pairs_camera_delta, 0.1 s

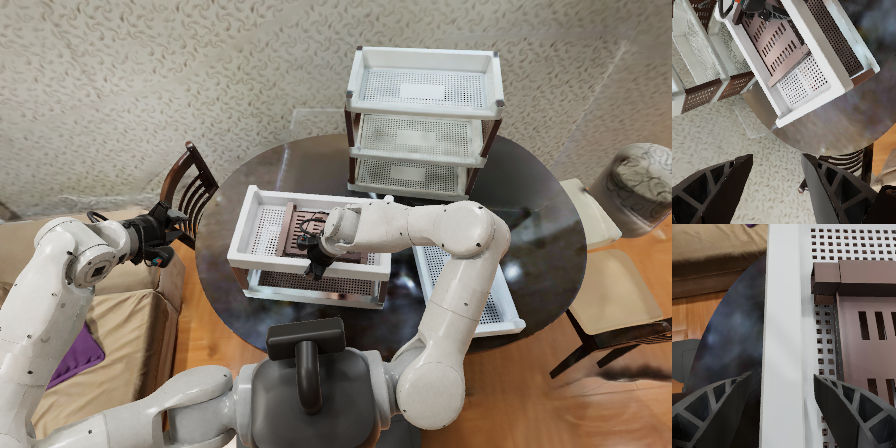R -76 124 1140, -45 46 76, 11 -82 56, 45. L -343 3 866, 29 -14 95, -55 78 28, 37. Camera 1256, -2 -57 -82

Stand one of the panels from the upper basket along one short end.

R: position x=+3 y=-1 z=-4 rotation rx=-0.1 ry=+0.0 rz=-0.3 grip=+1 | L: position x=+0 y=+0 z=+0 rotation rx=+0.0 ry=+0.1 rz=+0.0 grip=+1
